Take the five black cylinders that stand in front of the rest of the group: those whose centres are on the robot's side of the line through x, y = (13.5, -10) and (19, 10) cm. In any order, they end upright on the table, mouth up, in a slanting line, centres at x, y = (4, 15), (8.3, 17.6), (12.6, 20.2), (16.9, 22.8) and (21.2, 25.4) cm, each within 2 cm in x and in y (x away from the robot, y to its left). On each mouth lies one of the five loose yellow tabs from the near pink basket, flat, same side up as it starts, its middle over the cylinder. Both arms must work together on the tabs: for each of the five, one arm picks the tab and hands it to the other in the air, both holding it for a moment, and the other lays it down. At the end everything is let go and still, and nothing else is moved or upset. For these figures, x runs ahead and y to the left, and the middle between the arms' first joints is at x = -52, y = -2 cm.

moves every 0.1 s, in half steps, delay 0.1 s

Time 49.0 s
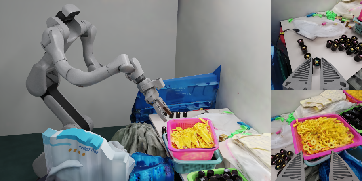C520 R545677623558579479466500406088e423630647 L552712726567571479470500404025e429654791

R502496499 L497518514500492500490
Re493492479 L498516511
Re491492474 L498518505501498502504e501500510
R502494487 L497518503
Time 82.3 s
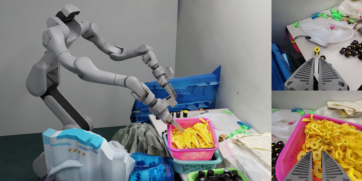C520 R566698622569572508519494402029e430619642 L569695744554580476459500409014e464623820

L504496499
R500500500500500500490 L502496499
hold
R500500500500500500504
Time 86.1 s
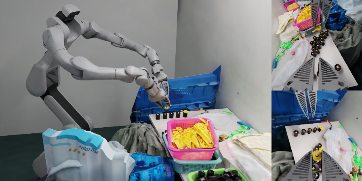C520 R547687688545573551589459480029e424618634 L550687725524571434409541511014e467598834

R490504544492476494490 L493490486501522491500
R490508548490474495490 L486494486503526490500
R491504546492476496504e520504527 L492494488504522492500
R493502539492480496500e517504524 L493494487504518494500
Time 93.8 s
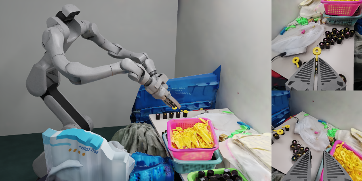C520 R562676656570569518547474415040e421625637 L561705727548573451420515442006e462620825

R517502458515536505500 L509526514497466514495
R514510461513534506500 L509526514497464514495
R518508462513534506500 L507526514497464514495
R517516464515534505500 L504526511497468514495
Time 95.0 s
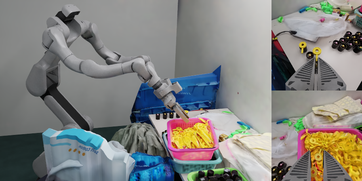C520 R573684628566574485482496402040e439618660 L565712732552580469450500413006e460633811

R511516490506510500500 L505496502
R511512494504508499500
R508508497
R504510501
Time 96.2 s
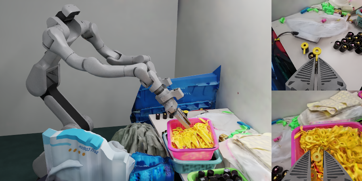C520 R574691626565574483475499403040e442615663 L566712732553579470450500413006e461631813

hold
hold
hold
R502504499 L501502502
R502510499 L502504506
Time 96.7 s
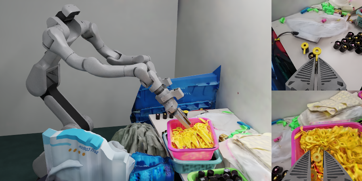C520 R575692626565574483476499403040e442615663 L566712733553579470450500413006e462630813

R502510499 L503504508
R502508499 L503504508
R504508499 L503504509501500502495
R504508499e510486503 L503504508
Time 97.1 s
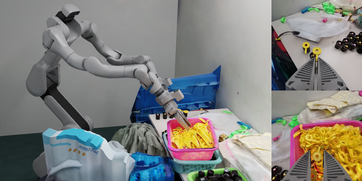C520 R575694626565574483476499403040e442614664 L567713734553579470451500413006e462630814

R502506499 L503504508
R503508501 L501506508
R501510497e508486504 L503506509502498499495e507488508
R501508497 L505506509e508488506
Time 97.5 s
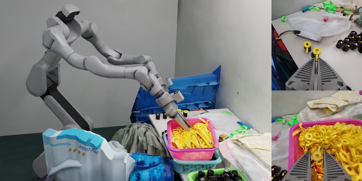C520 R575696625565574483476498403040e443613665 L567714735552580470451500413006e462629814

R501508504503500501500 L512502515
R501506502 L507502508
R502498499 L501506502
L501510502
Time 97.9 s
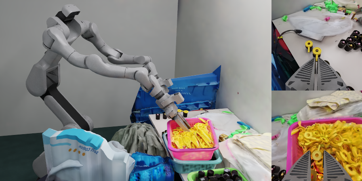C520 R575698626564575484476500403040e444611666 L568715736553580471452500413006e463628815

L501512504
L501512504
L501508502
L499504503
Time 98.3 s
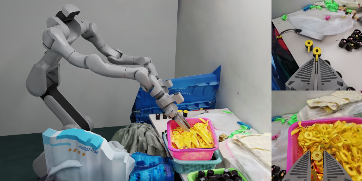C520 R575698625565575484476500403040e444611666 L568716737553580471452500412006e463628815

hold
hold
R500500500500500500481 L500502500500500500514
R500500500500500500481 L500502500500500500510
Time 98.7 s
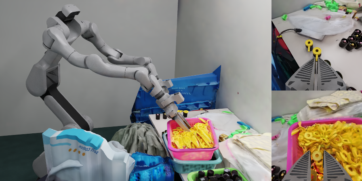C520 R575698625565575484476500403030e444611666 L568716737553580471452500412007e463628815

R500500500500500500492 L500502500500500500508
R500500500500500500492
R500500500500500500492
hold
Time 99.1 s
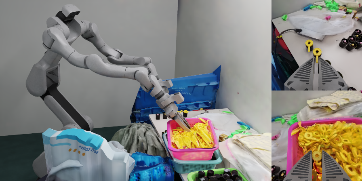C520 R575698625565575484476500403030e444611666 L568717737553580471452500412014e463628816

R500478500 L492478503
R500456500 L485456505
R494442506500498500490 L473430495502508499500
R488434515500494500490 L465416485504514499500
R482452528499486498490 L467424480504520494500
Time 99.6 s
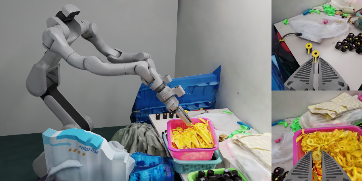C520 R576684627566574484479498402030e442615663 L564703736553579469448501415014e462626819

R479474537497480499490 L470440477504526494500
R470500553494472500490 L476464481504532492500e516436545
R469504562493466498490 L485474488503536490500e518424549
R465510562493466498490 L499474498504534488500
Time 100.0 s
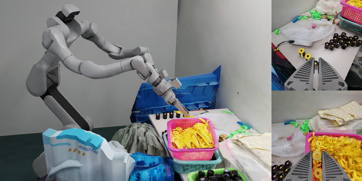C520 R572678638570571495499494400030e435622657 L558696730548577458430505429014e464618826

R465510557490466497490 L503476497503534486500
R466514559490466497490 L497478491502536487500
R470514558490466497490 L497478492502538487500
R471514555490466497490 L496478489502538489500
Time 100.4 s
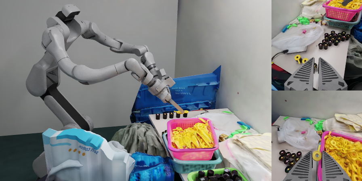C520 R566680652571570508524487404030e426628649 L555694728541574447414512450014e465607831

R473512554490466495490 L499480492504536488500
R473514554490464495490 L499478490502534487500
R472514557492464494490 L496478489502536487500
R475510554492466494490 L495482487502536489500
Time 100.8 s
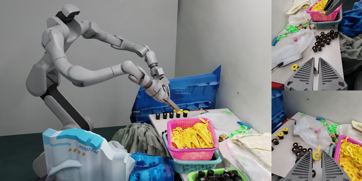C520 R560683665569569522548480414030e420629643 L553692725531573439405520476014e467602832

R476508557490466495490 L497480486502536489500
R477508559490464495490 L496480484500536489500
R479502559492464494490 L494480483500536489500
R479502559491466493490 L493480481500536487500
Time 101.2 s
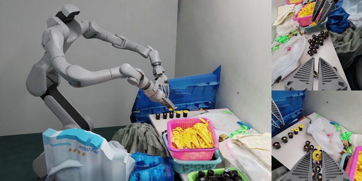C520 R554686679563569535568474431030e418629638 L550690723519572434404527502014e470600830

R480504558491466493490 L495478480500536487500
R478506563492464494490 L493480481500538489500
R479504561490464495490 L494480479500538489500
R480502558492466494490 L497480480500532489500
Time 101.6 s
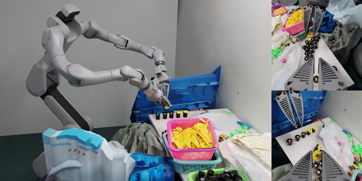C520 R548689691555570546582467453030e418627637 L548688721506572431410534528014e474600825

R485498552494470494490 L498480482500526489500
R489500540494478496490 L497484486500520494500
R492498532495482498490 L500488489499512496500
R493500528497484497490 L503492490499508496500
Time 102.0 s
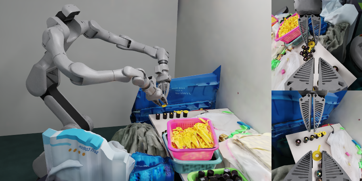C520 R545690700548571551588463470030e420626638 L547686719499573431417538541014e478600819

R494498525497488497490 L500494494501506497500
R495500521497490499490 L500494494499506498500
R495498517499492498490 L501494496
R498498511 L501496497
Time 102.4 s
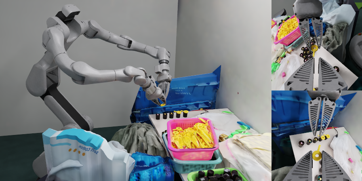C520 R544690704545571554589462477030e422625639 L546685718497572431419539544014e479599818

R497502510499494498490 L501496497e506484498
R496502512497492499490 L501496497e508482497
R496500512497494499490 L512484498
R498498513499494498490 L503496497
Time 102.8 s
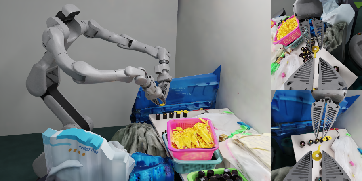C520 R543690705543572554590461481030e423625640 L547685718498573431419539544014e480598817

R497500510
R499498504
hold
hold
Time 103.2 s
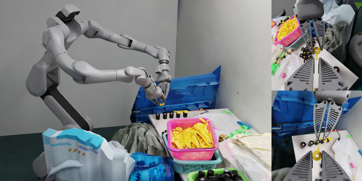C520 R542690706542572555590460482030e423625640 L546685718497573431419539544014e480598817

hold
hold
L499510492501500497500
L498516484501498497500
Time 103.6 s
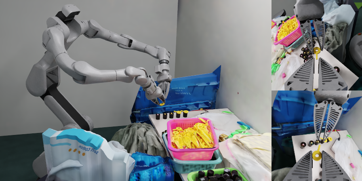C520 R542690707542572555590460482030e423625640 L547685717498572431420540544014e480598817

L496520482
L495522487500498500500
L496520489
L495520493
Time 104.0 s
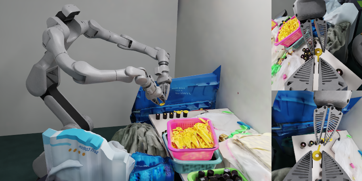C520 R542690707542572555590460482030e423625640 L547687714500572430420541543014e480599816

L497518492
L498518494
L497518492
L498514494
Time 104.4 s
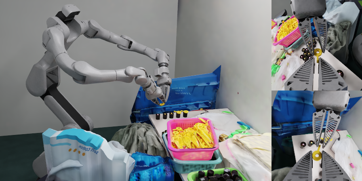C520 R543690706542572555590460483030e423625640 L547690712500572430419541543014e480600815

L497510497
L498508501
L498508501
L498508501
L498506501
L498504501
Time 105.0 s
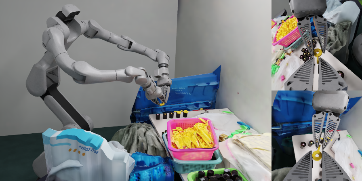C520 R543690706542572555590460483030e423625640 L546690712500572431420541543014e481600814

L498504501
hold
hold
hold
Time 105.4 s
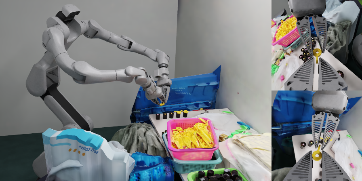C520 R542690706542572555590460483030e423625640 L546691712499572431420541543014e481601814

L500500500502498499486
L500500500502498499486
L501498502500500500495
L501498502500500500495
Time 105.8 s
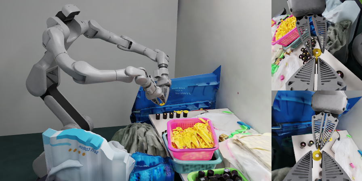C520 R543690706543572555590460483030e423625640 L546691712500573431419541543006e480601815

L503498501500500500495
hold
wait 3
R500502500500500500514
R500502500500500500512
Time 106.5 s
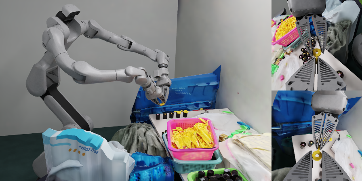C520 R543690706543572555590460483032e423625640 L546691712500573431419541543006e481601815

R500500500500500500509
hold
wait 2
R493486486
R484472472501502502500
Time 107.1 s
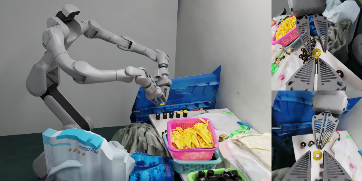C520 R541689707542572556590460483040e422625639 L546691712500573431419541543006e480601815

R489472445501514504500 L501504502499492503495
R495480427502524506500 L501506504499486504495
R496494448502518506500 L500508506499488503495
R498504448503520508500 L503512509499484504495
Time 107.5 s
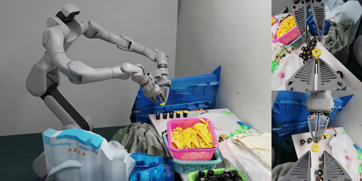C520 R540684696546572552589463473040e418624633 L546691712503572431417540538006e479601817

R504502435505528509500 L505516513499474509495
R503506444503522508500 L502514512500478506495
R499508445503522508500 L501518515501478508495
R504502433505528509500 L505516513499472509495
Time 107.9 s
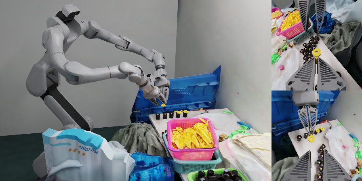C520 R541684686550573547585469458040e416624631 L548693713510572431410536524006e476601822

R501504444503522508500 L500518513500478506495
R502506446503522508500e490510501 L499520515501476508495
R504502435505530509500e491510503 L505518515500470511495
R497510450505522507500 L501518515501478508495
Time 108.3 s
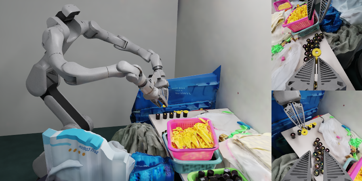C520 R543683672554574539577474441040e414624630 L549696715519572434405530506006e473602825

R497510450505522509500 L498518513501478508495
R504506433505528509500 L503518514499470509495
R503504444503522508500 L500518513500478506495
R500506447503522509500 L497522516501478508495
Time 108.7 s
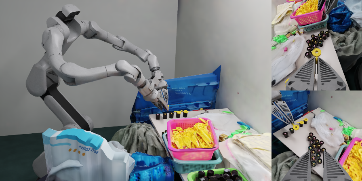C520 R543683662556576533568480430040e414624630 L550698717526573437404526490006e471603827

R504502433505530509500 L504518516500470511495
R504500446504524505500 L498518513501478508495
R501504449503522508500 L495520510501480508495e485524501
R500506436506528511500 L500520511499472509495e485530499
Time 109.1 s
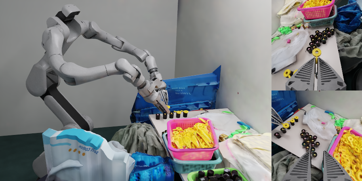C520 R544684651557578526556486418040e415624631 L552699720534574442406521473006e469606828

R503500448505522507500 L488526508499478509495
R506498447502522506500 L491524510501478510495
R508498433505528509500 L500518513500472511495
R505496447505522507500 L494518506499480509495
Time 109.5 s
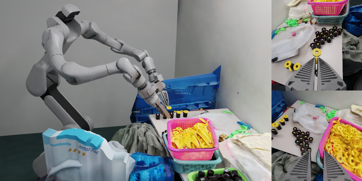C520 R545684638556581518541492409040e418623632 L553702722539576448412515455006e467610827

R505494449504522505500 L493522509501480508495
R507496438505528507500 L500520511499472509495
R505496447503522508500 L494518506499478509495
R505496460504518505500 L489522506501482508495
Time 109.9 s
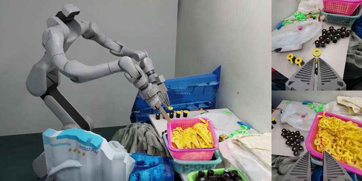C520 R545684628555583511526496404040e423620634 L553705724543577454420510441006e466615825

R506494457504518505500 L496518508501478508495
R503496461502516506500 L494518506501480508495
R505494473501512504500 L493516505500488506495
R505494477501510502500 L494518508498482507495
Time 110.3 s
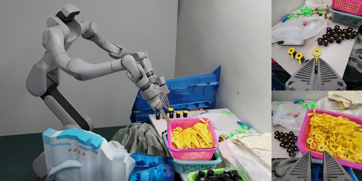C520 R546684621553585507516499401040e427617636 L554707725546579459427507432006e464621821

R504496475501510502500 L498518513499476509495
R503496478501508502500 L492522507501480508495
R501496485 L492516501500488506495
R500496489 L492514503500488506495
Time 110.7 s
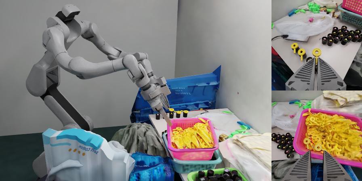C520 R547684618552585506511500401040e429616637 L555709726548581465437504422006e463626818

R501496491 L497514510500484506495
R502496493 L494518506500482506495e499510485
R500496494 L492516503500488506495e504498494
R500498494e496492489 L505504507499490503495
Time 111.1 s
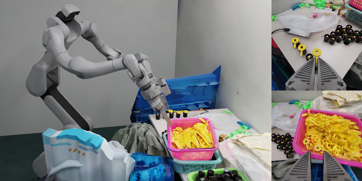C520 R547683618552585506511500401040e429615637 L553712727547583470445501416006e462629815

R501500496e495492487 L510500509499488503495
R502496495 L503504503499492503495
L496506499
L496502501
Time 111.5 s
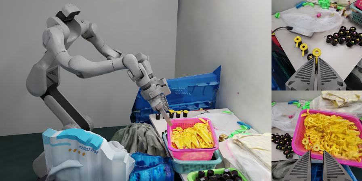C520 R547683617552585505511500401040e429615636 L555712728548583472450500413006e462629814

L496502501
L496504501
L497504503
hold
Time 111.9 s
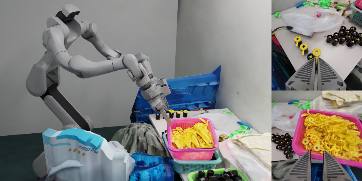C520 R547683617552585505511500401040e429614636 L555712728548583472450500413006e462629814

hold
hold
R503504501 L502502506
R506508500 L505502509
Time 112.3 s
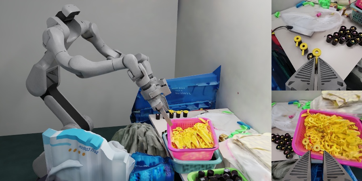C520 R547683617552585505510500401040e429614636 L555712728548583472450500413006e462629814

R509508501 L506502511
R511506502 L507502513
R511506502 L508502512e512480510
R506504500 L508502510e514478510
